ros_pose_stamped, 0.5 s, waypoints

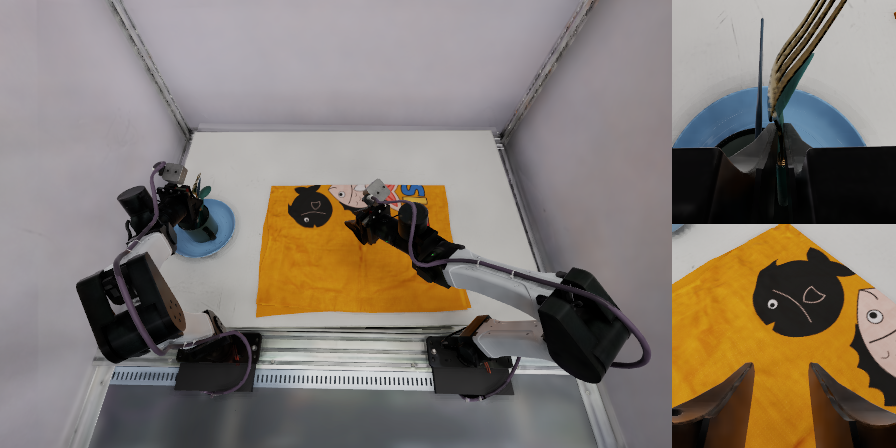R 287 -18 173, 62 74 -24, 77 -64 0, 34. L 363 407 126, 90 -16 -40, -17 -98 0, 6. Camera -111 15 850, 49 1 -87, 2 -100 0
right_pose: {position: {x: 0.2875, y: -0.0184, z: 0.1726}, orientation: {x: -0.713, y: -0.332, z: -0.559, w: 0.262}}
right_gripper: {position: 0.0343}
left_pose: {position: {x: 0.3633, y: 0.4065, z: 0.1265}, orientation: {x: 0.834, y: -0.073, z: 0.545, w: 0.048}}
left_gripper: {position: 0.0058}

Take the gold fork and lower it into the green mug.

right_pose: {position: {x: 0.2868, y: -0.0180, z: 0.1722}, orientation: {x: -0.717, y: -0.330, z: -0.557, w: 0.259}}
right_gripper: {position: 0.0342}
left_pose: {position: {x: 0.3592, y: 0.4037, z: 0.1205}, orientation: {x: 0.827, y: -0.083, z: 0.552, w: 0.062}}
left_gripper: {position: 0.0000}
